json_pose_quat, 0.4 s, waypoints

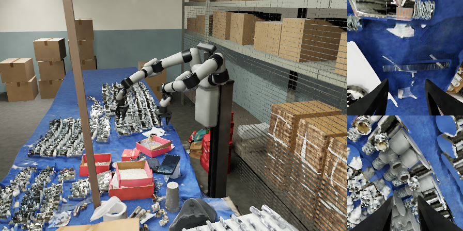R 585 -178 93, 1 2 -100, 72 -69 -1, 29. L 338 -43 50, -1 -2 -100, -100 7 1, 44. Base. Camera 1139 1687 808, -43 -84 -34, -89 45 0
{"right": {"position": [0.585, -0.178, 0.093], "rotation": [0.006, -0.920, -0.392, -0.006], "gripper": 0.029}, "left": {"position": [0.338, -0.043, 0.050], "rotation": [0.008, 0.681, -0.732, 0.003], "gripper": 0.044}, "base": [0.000, 0.000, 0.000]}

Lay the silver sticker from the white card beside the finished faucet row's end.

{"right": {"position": [0.585, -0.179, 0.093]}, "base": [0.015, -0.011, 0.035]}
